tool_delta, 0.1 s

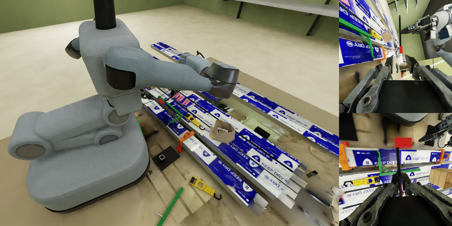R 16 679 850, -26 95 17, -62 -30 72, 8. L -127 705 862, 87 7 -48, -6 -96 -26, 32. Camera 973, 0 71 71, 100 0 0

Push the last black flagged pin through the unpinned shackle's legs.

R499502498500500500492 L495510504498505498500
